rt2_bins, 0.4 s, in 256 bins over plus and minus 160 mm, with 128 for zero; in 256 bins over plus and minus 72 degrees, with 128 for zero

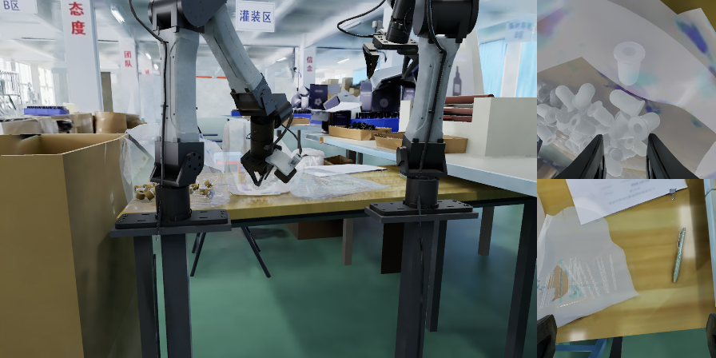R 275 -294 310, 48 0 -88, 2 -100 1, 98. L 279 47 34, 53 -5 -85, -65 62 -44, 29. Camera -692 178 220, 97 -15 -19, -15 -99 0

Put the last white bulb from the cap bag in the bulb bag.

0 128 128 128 128 128 128 0 124 126 142 127 127 129 181
